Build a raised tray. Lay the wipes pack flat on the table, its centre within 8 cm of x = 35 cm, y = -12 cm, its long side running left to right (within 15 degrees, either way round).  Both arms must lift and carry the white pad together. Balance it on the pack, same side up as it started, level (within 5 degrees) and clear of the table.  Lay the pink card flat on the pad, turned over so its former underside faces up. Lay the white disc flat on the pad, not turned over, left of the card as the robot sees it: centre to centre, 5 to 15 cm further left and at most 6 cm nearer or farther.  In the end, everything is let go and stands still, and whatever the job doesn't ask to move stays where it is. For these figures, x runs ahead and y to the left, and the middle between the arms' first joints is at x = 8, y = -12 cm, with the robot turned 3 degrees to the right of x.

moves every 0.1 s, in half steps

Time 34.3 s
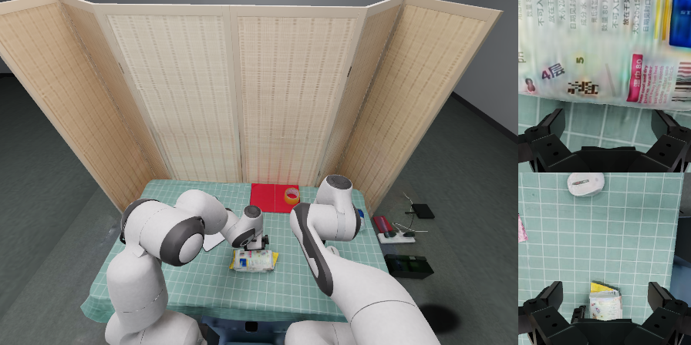C546 R555691348498600501494501400085e549607229 L494759369502600500400502491085e441612312

R470512519 L425458548499464502500
R447522534 L412466545497466505500
R429532548 L408472540497466505500
R415538556 L410478537495468504500
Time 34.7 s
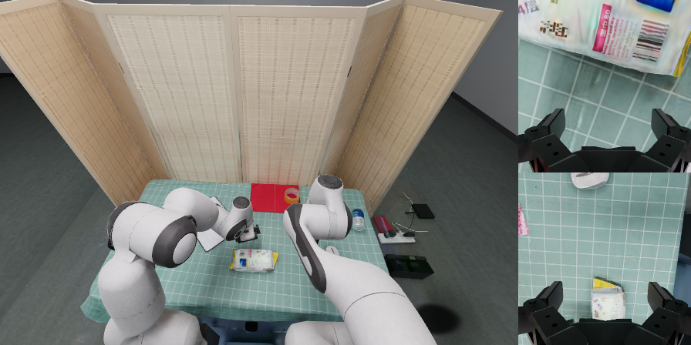C546 R550692350499600502495502400085e549606231 L484755376502600502403502475085e437609310

R432532548 L433484523495476504500
R431532549497504501500 L434488521495476504500
R430532554499506502500 L431488522495474504500
R420536559499506502500 L421488527493470503500
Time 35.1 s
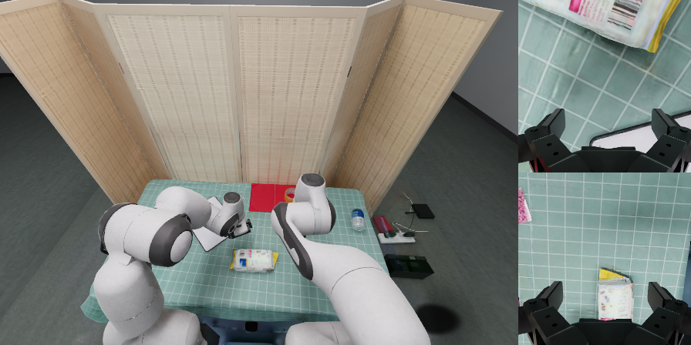C546 R539697356500600502495502400085e549602240 L472753382502600502408502461085e434608308

R431532549498506503500 L433490523493476503500
R428536550498504503500 L429490525493476503493
R426538554 L430492528493474503493
R418542558 L422492533493470503500
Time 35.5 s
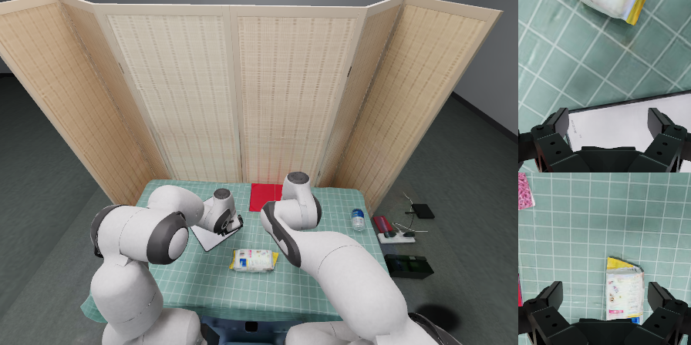C546 R530702362500600501494501400085e548600249 L461752386501600502413502450078e432608308

R431536549 L439492528493476503500
R428540550498504503492 L435494531495474501500
R426542554498506503492 L434494533495472501500
R419546557498506503494 L425496536495468501500
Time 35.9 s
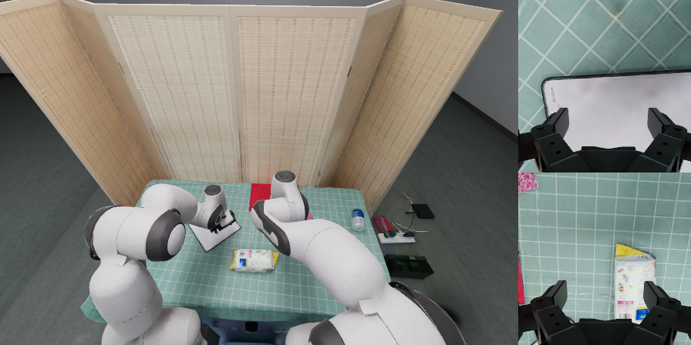C546 R521707368500600501494501400077e547599259 L451751391501600503420503439078e429608308

R432540548 L438498530493474503500
R431544549 L436500534492474502493
R429548553 L434504535492472502493
R424552557 L427506540493470500495
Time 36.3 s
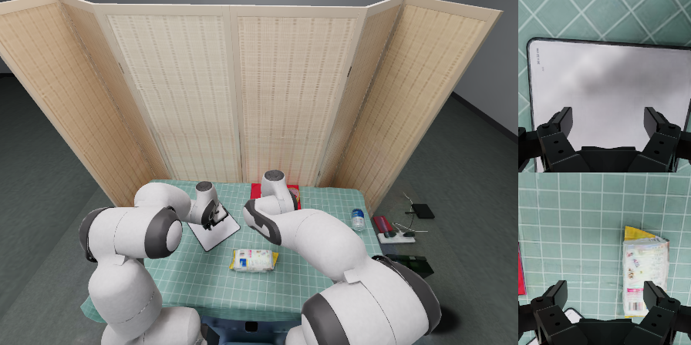C546 R511712374498600500493500400076e545599270 L441749395500600503429502430071e427608309

R436544548 L439510536493474500500
R437548551501502498492 L436516536491474499500
R436552552501504498492 L433518537491472499500
R430558558501504498495 L426520542491470499500
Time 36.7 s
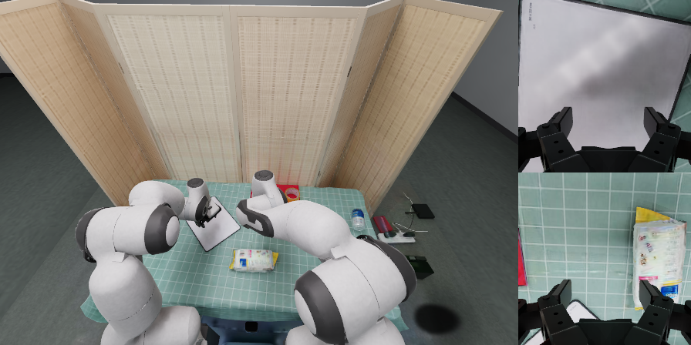C546 R503718379498600500492500400068e543601281 L430749399500600503438503421071e425609311

R441550548 L438520537491474499500
R438556549 L435520538491474499493
R436560552 L434522540491472499493
R431564557 L425522544492468498495
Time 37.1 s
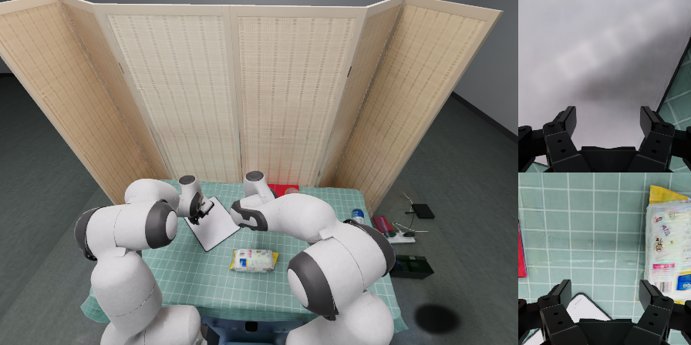C546 R494725384498600500492500400068e541604291 L420749404500600503449503414064e422611313

R441556548 L438522537492474498500
R442562547501502498492 L435524538491474499500
R441568548501502498492 L431526540491472499500
R437574551501502498495 L425528544491468499500
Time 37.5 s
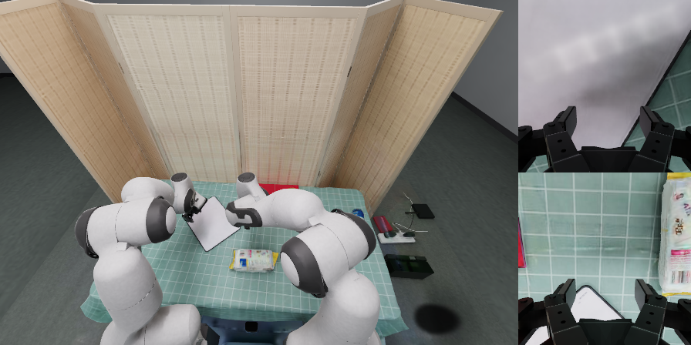C546 R487733389499600499492499400060e538609301 L410750408500600503460503408063e419613317

R445564544 L438528537492474498500
R450572545 L433532537492474498495
R452578546 L430534539492472498495
R453584547 L426536542492470498500
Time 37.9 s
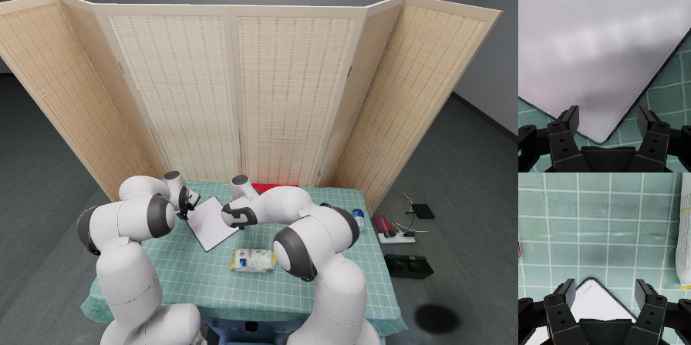C546 R480742393499600499492499400060e535615310 L400751413500600503472503404058e416616321

R459574541 L438534537492474498500
R468572534 L444538534492478498500
R474566531504504498500 L454540531492480498500
R481560528504504498500 L460540527492482498500
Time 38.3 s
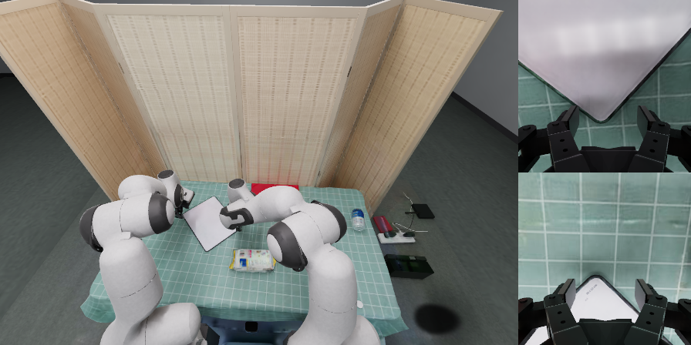C546 R476751395499600498491498400060e532621317 L392754417499600503482503402058e414620324

R483552525 L464538525492484498500
R485544521 L469534521492486498500
R486538520 L473530519492486498500
R489528519 L480526514492490498500
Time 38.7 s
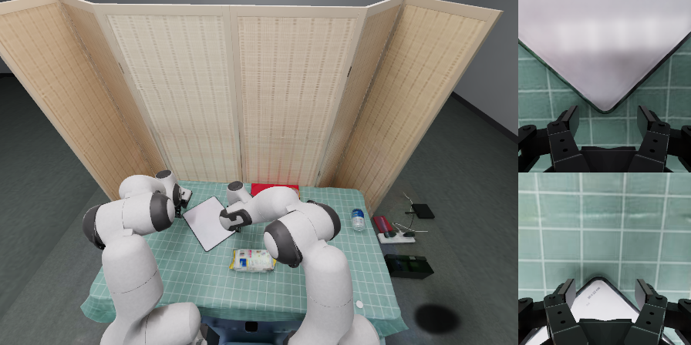C546 R474756397499600498491498400060e530625320 L388756419499600503488503401058e412623327

R492526516 L484528511492492498500
R493526515 L488530509492494498500
R493530515 L488534509492496498500
R493532515 L486536508492496498500
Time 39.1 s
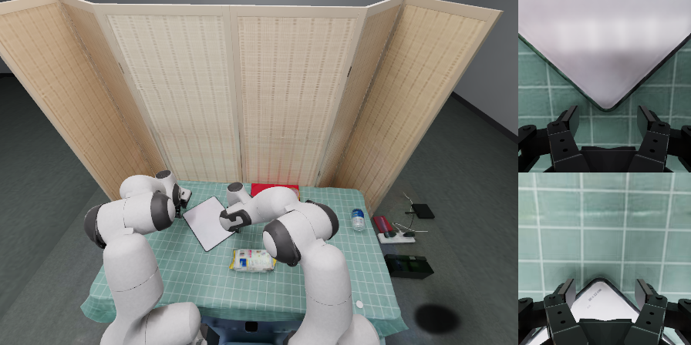C546 R474758397499600498491498400060e529626321 L387758419499600503489503401058e412624328

R495528513 L488532509494496499500
R495522513 L489526507494496499500
R495516513 L490522508494496499500
R495512513 L490518508494496499500
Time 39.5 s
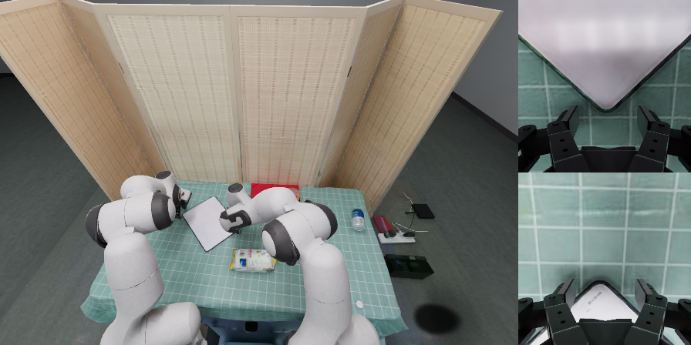C546 R474760397499600498491498400060e529627322 L386759419499600502489502401058e412625329

R495510513 L490518508494496499500
R494510510 L491518507494496499500
R496508507 L492518505494498499500
R498506503 L495514504
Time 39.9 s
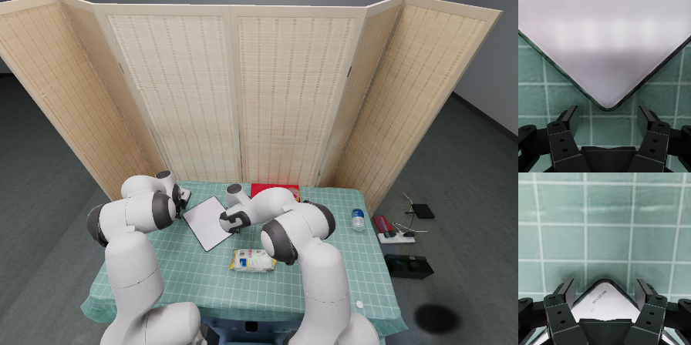C546 R473761398500600500490500400060e528628322 L385761420500600500490500400058e411626330

L498508503
hold
L504496500
L504494498
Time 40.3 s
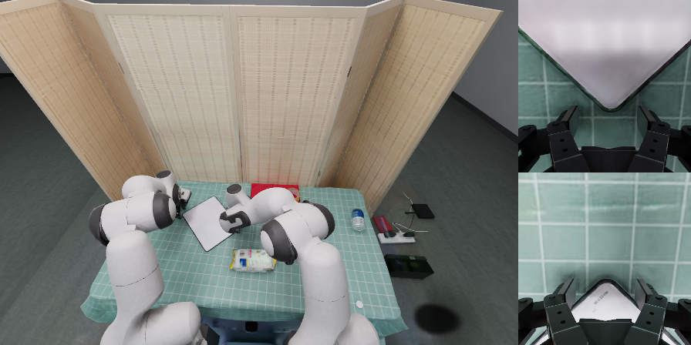C546 R473762399500600500490500400060e528629323 L385762421500600499491500400058e410628332

L502496497
L499496495
L499496495
L499496495
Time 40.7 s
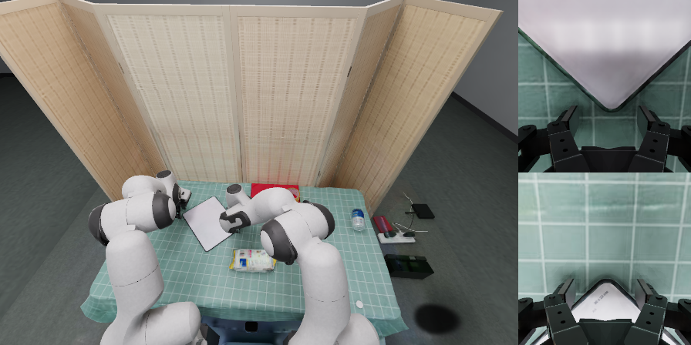C546 R473762399500600500490500400060e528629323 L385762421500600499490499400058e410628332

L500496496
L502496497
L502496497
L502496497
L502496497
L500496496
L500498496
L501498494
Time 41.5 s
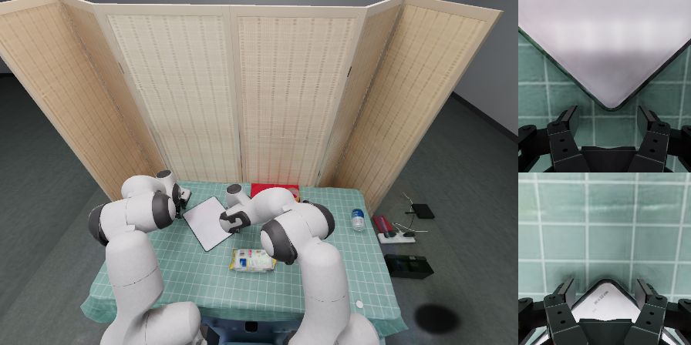C546 R473762399500600500490500400060e528629323 L385762421500600500490500400058e410628331

L500500496
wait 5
R502504497 L499506502
R502510497 L499512502
R502516497 L499518502
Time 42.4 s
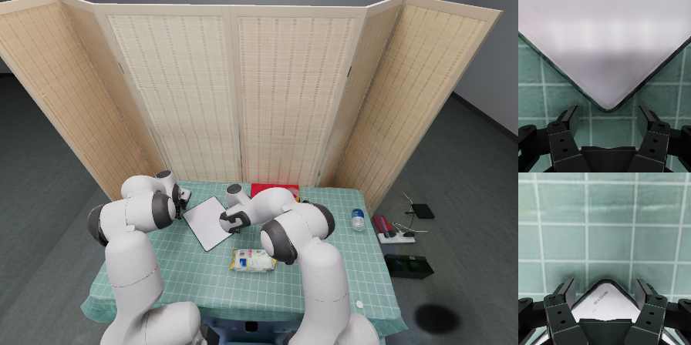C546 R473762399500600500490500400060e528629323 L385762420500600499490499400058e410627331

R501522498 L499522502
R500520500 L500520504
R500518504 L498518508
R499516506 L497516510
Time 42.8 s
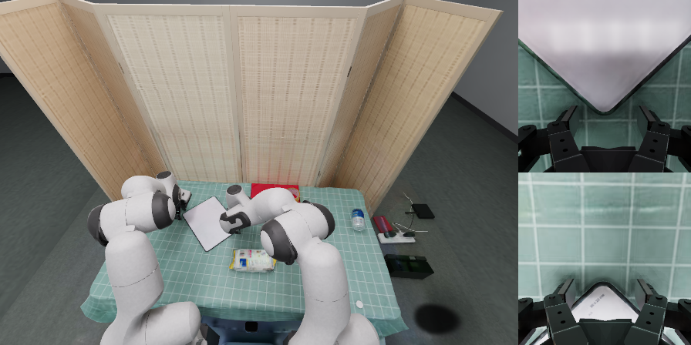C546 R473763398500600499490499400060e528629323 L386762419500600498490498400058e410627331

R499516506 L497516512
R499516506 L497516512
R499516506 L497516512
R499514506 L497516512
R500512504 L497512512
